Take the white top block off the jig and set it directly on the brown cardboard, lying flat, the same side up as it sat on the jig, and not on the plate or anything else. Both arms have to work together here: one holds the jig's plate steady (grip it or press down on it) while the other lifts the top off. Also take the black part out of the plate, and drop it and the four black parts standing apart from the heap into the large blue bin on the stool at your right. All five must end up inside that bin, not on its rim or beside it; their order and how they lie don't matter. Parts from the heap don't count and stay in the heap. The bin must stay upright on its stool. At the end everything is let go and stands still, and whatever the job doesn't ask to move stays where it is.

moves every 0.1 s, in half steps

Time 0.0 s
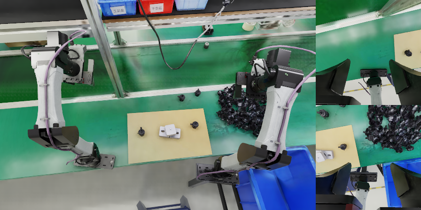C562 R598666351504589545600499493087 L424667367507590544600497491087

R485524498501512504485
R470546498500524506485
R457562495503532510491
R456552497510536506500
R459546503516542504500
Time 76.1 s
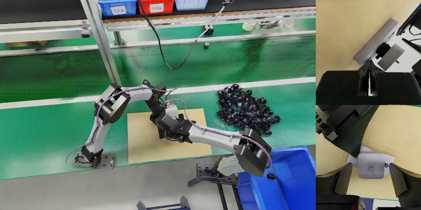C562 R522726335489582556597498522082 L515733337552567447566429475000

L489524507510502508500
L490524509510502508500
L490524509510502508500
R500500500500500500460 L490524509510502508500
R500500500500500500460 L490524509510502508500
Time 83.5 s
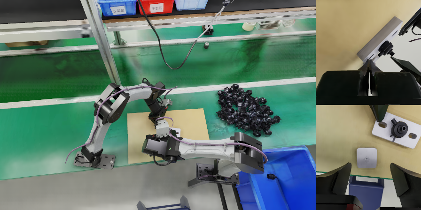C562 R512724315488581557598499522086 L512732339549570448569432474000

R537462546476464486500 L432406516517504502500
R534470549471454485500 L428402503520506499500
R524474550468448490462 L422410488520506499500
R517478549467444494462 L413426476518506504500
R514490546468442498477 L408440473516506506500
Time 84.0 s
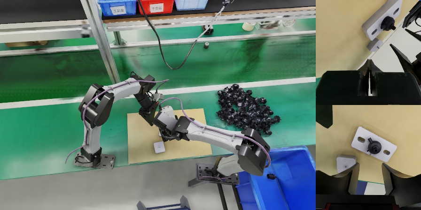C562 R522721329489590542593494537049 L499721340548575455569436467000

R511502543468442498500 L408446473518506506500
R497508521475454498500 L408446473520508505540
R485504504482464503500 L408446473522508504540
R477494492489474507500 L408450475522508504540
R475490492492482508500 L408454473520508507540
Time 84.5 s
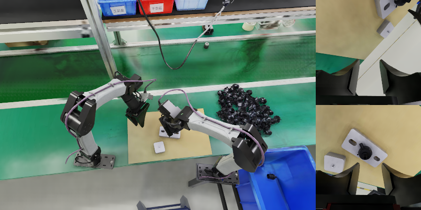C562 R526723333487594531585495553049 L483715336545581464571442459053

R478488496494488508500 L432462477514506505540
R479488497494490508500 L437466475512506505525
R481490499496492507500 L439468475512506505507
R489496497497496503500 L439468473512506505500
R495502497 L451468478511506503500
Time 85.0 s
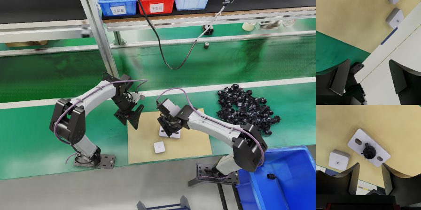C562 R524722333483594528582498557049 L474713334543585469572447455086

L457470478509506502500
L459474480507506502500
L461474479505504503500
L464474481507504502500
L466474480507504502500
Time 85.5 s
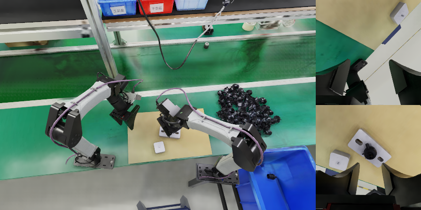C562 R523722333482595527582499557049 L469711334542586471572449452086

L467474478507504502500
L467474478507504502500
L472476481505504503500
L478478481
L483480484
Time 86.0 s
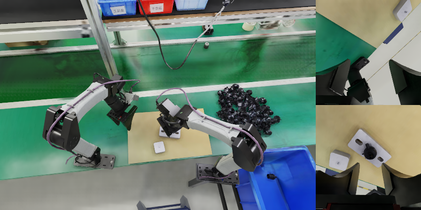C562 R523722333482595527582499557049 L466711333541587473572451451086

L485480483
L485480483
L485480483
L488482487
L491488490
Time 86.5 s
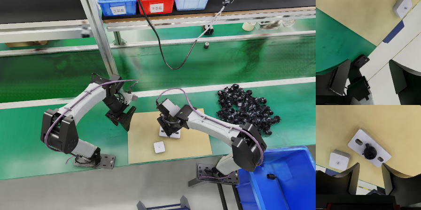C562 R523722333482595527582499557049 L465709331541587474571452449086

L495494495
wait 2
L503498503
L503498503
L503498503
L503498503
L503498503
L503498503
L503498503
L503498503
L503500503
L503500503
L503500503
L503498503
L503500503
L501500504
L501500504
R496522507501500502500
R492544515503500503500
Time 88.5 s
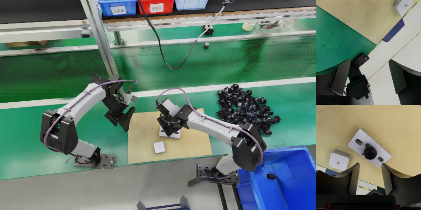C562 R523723333482595527582499557049 L464708330540588473572452449086

R493560514
R495570512500500500500
R498560507
R498548507
R501532504501500502500
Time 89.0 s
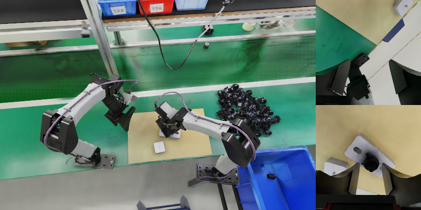C562 R522731334483595526582499557049 L464708331540588473571452449086

R503524503
R504518501500500500495
R504516501500500500495
R506516500
R506516500
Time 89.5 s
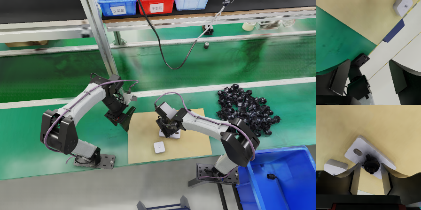C562 R522732334483595527582499557044 L464708331540588473571452449086

R506516500
R506512500
R506510500500500500460
R506510500499500498460
R505512497498500499469
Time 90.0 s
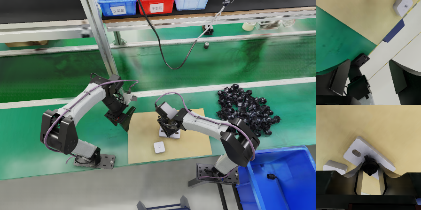C562 R522733335483595527583499556031 L464708331540588473571452449086

R505510497498498499469
R505510497498498499469
R507484496
R509458494
R509442494
R507426496
R501412502503498503490
R495406503506498507490
R497420503506498507490
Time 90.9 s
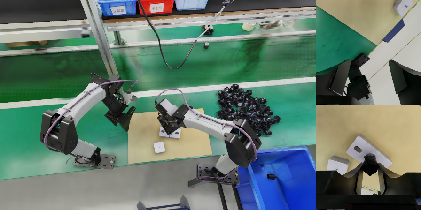C562 R522726335483595527583499556031 L464708331540588473571452449086

R498438501505498505490
R501454498
R501458498
R498458501
R496458501503498505490
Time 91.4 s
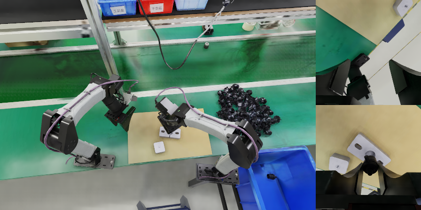C562 R522723335484595526583499556031 L464708331540588473571452449086

R496462501503498505490
R498474501
R501490498
hold
hold
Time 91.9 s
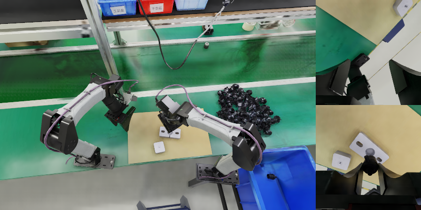C562 R522719335482594528582499557031 L464708331540588473571452449086

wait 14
R525502502500510500490
R552504501500518500490
R579504500498528501490
R592502494498532501490
R591500492499534502490
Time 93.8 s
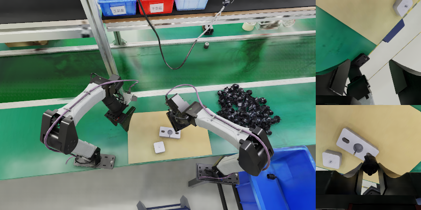C562 R533719336485594530589500546031 L464708331540588473571452449086

R592506488498534501490
R595508485496534499490
R594510481493532498490
R596510479493532498490
R594512473491530498490
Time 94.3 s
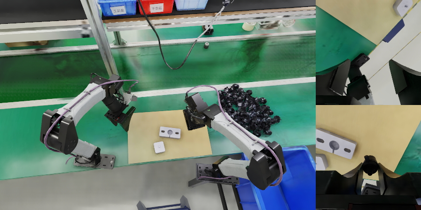C562 R549718337490594534596501527031 L464708331540588473571452449086

R595514468489530497490
R593514467489528497490
R592514463489526497490
R591514459489526499490
R589514455489526499490
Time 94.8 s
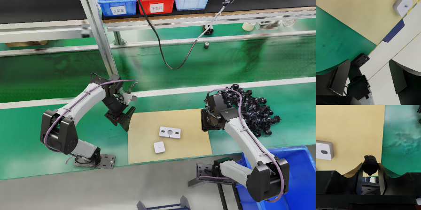C562 R568718335497594534600502504031 L464708331540588473571452449086

R585514454489526499490
R582516451487524499490
R580516450487524499490
R577518448488524501490
R575518447488524503490
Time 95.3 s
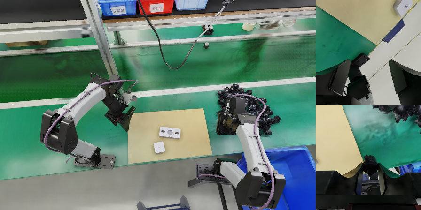C562 R587719330505594533598502480031 L464708331540588473571452449086

R572518443488526503490
R567516443488524503490
R563516442489524505490
R563516442491524505490
R561518440491526505490
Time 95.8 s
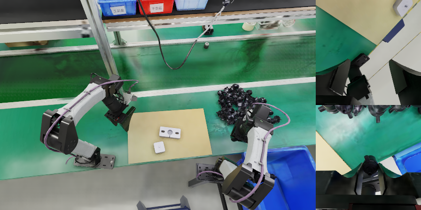C562 R606720322514595529589501454031 L464708331540588473571452449086

R556520439489524507490
R554520438490526509490
R552522440490526509490
R553518442492526508490
R554514446495526505490
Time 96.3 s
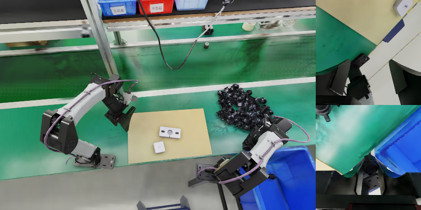C562 R619722309517597520575501434031 L464708331540588473571452449086

R558510447497528503490
R563504450500528500490
R567502449500528500490
R567502447500528500490
R545502467500518500490
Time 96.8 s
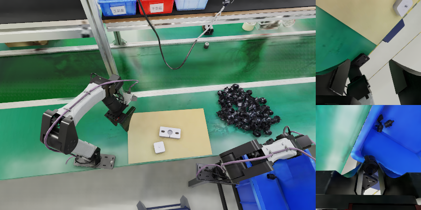C562 R629724298519597514558501419031 L464708331540588473571452449086

R540502471501514498490
R534500472501512498490
R539502467500516500490
R533502475500512500490
R526502481500508500490
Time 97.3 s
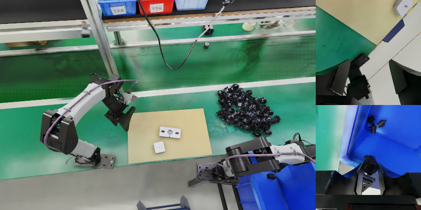C562 R636724291521597512548500412031 L464708331540588473571452449086

R522502482500506500490
R521500484500506500490
R521500486500506500490
R519502487500506500490
R519502487500506500490
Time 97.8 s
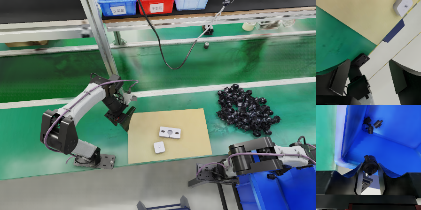C562 R639725288522597510544500410031 L464708331540588473571452449086

R519502487500506500490
R516502490
R512502493500502500540
R508502498501502502540
R506500498501500502535
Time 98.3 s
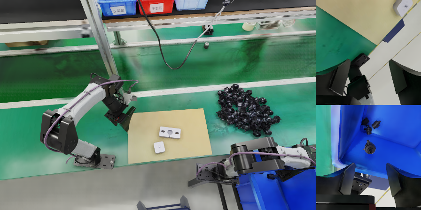C562 R640725286522597510542500409069 L464708331540588473571452449086

R506500500
R504502499
hold
hold
hold
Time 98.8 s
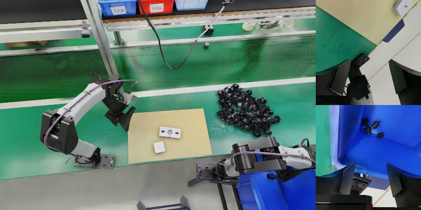C562 R641725286522597510542500409071 L464708331540588473571452449086

hold
hold
hold
hold
hold
